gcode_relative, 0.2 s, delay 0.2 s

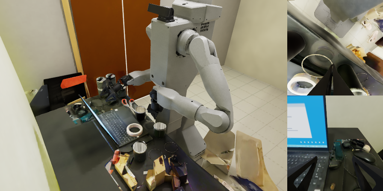R 449 -231 145, 93 4 -36, 3 -100 -1, 89. L 223 105 78, -3 2 -100, -64 77 3, 2. Camera 863 914 970, -46 -69 -56, -83 56 0

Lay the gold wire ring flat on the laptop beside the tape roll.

T2 G91 G1 X21.1 Y-13.9 Z8.6 A0.3 B0.0 C-1.1 S0.0
